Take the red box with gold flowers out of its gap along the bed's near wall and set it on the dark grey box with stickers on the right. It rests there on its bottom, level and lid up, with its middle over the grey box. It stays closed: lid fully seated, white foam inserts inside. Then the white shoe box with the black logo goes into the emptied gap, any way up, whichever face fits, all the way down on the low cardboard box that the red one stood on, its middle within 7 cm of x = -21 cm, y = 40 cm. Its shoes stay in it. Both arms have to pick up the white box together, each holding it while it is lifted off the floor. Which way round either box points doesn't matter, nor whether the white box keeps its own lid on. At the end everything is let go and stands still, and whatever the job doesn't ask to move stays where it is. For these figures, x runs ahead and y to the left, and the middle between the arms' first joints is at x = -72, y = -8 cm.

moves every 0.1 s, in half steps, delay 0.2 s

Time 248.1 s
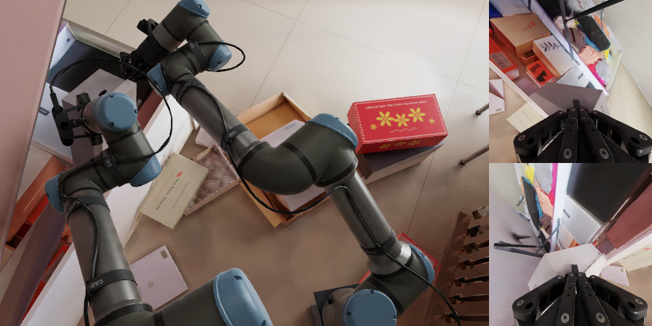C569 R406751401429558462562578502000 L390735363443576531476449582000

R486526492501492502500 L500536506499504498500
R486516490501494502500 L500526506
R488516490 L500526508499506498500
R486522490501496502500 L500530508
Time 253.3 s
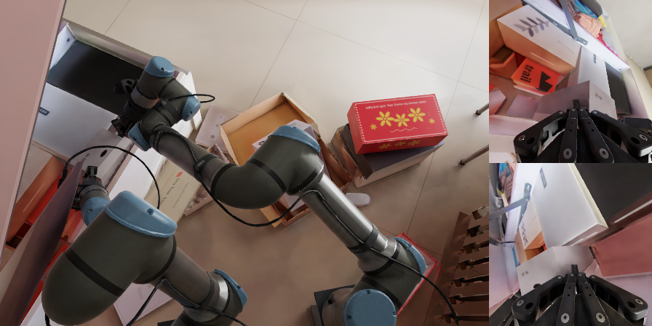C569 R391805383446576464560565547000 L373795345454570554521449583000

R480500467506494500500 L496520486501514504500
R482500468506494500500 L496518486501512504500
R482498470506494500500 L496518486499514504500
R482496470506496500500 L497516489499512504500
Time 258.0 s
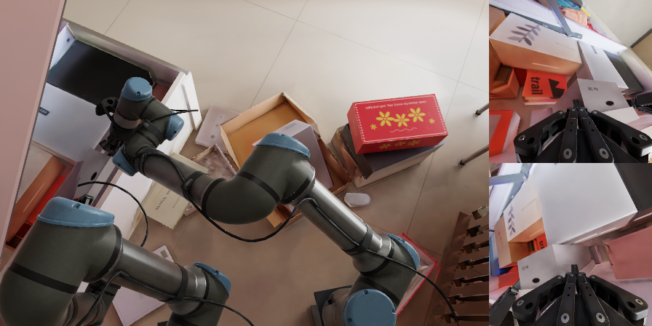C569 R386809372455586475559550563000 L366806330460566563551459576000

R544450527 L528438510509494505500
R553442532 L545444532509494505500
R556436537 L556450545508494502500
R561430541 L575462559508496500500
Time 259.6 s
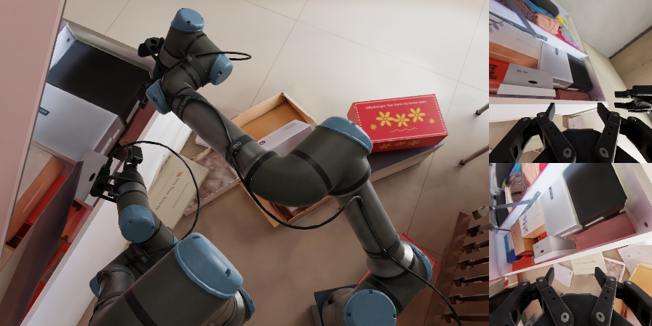C569 R425769396455586474559550564086 L409768353465556575547441566087

R502496501
R502496501
R502496501
R502496501
R502496501
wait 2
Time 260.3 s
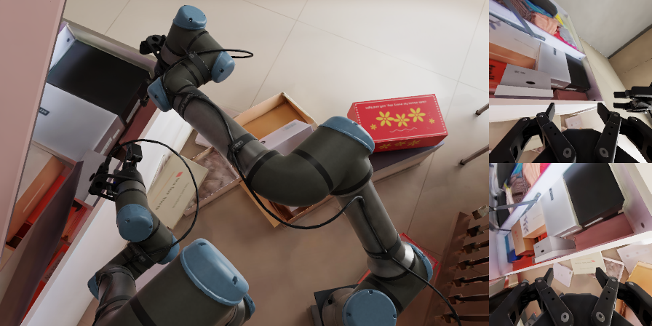C569 R425767397455585475559550564088 L409766353466556576547441565087

hold
hold
hold
hold
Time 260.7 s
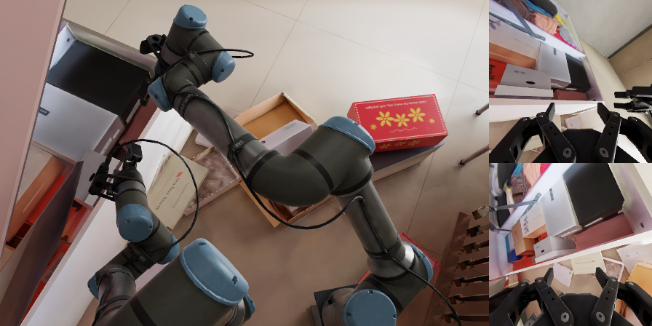C569 R426767397454585475559550564088 L409767353466556576547441565087

hold
hold
hold
hold
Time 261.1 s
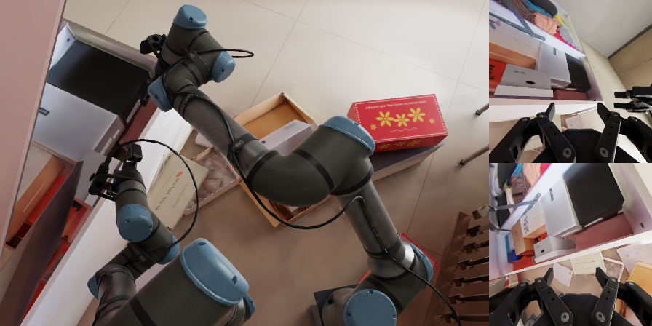C569 R426767397454585475559550564088 L409767353466556576547441565087

hold
hold
hold
hold
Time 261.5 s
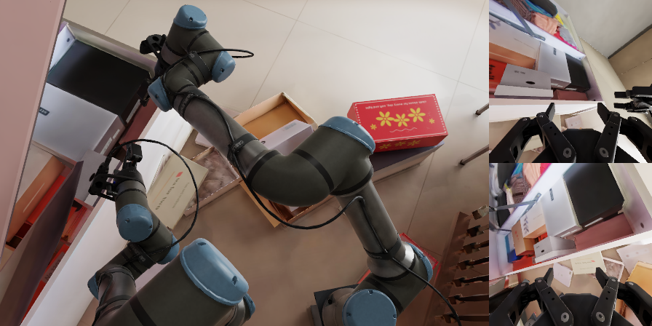C569 R426767397454585475559550564088 L409767353466556576547441565087

done
